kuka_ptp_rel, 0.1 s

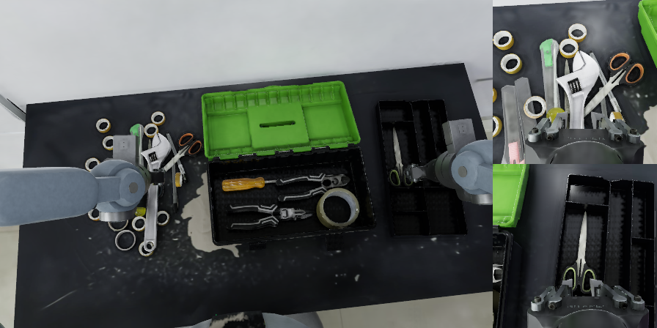R joints -91 -30 18 111 123 -21 13, 380 -436 72, 25 0 -97, 2 -100 0, 26. L joints 127 57 -59 -114 -148 -1 -34, 450 179 38, 34 -4 -94, -10 -100 0, 37. Camera 145 -18 1014, 30 -3 -95, -11 -99 0

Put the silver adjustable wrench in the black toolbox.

R: GRIP(26.1)
L: PTP_REL {A1 0.82, A2 0.39, A3 -0.10, A4 0.65, A5 0.17, A6 -0.33, A7 0.19}
L: GRIP(35.6)
